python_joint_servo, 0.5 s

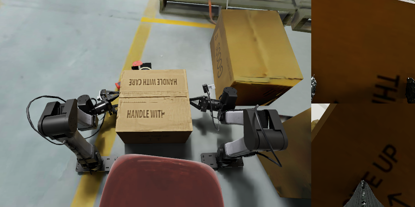R joints -3 86 20 43 -75 28, 272 -161 143, 29 95 -12, 57 -27 -77, 0. L joints 7 101 18 64 66 -83, 314 192 111, 50 -86 -12, 21 -1 98, 94. Camera -120 11 881, 46 0 -89, -3 -100 -1
right.servo_j([-0.050, 1.502, 0.345, 0.748, -1.309, 0.495])
right.gripper.move(0.000)
left.servo_j([0.129, 1.763, 0.322, 1.124, 1.145, -1.446])
left.gripper.move(0.094)

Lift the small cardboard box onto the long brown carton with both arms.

right.servo_j([-0.125, 1.632, 0.464, 0.961, -1.358, 0.450])
left.servo_j([-0.037, 1.821, 0.361, 1.317, 1.138, -1.542])
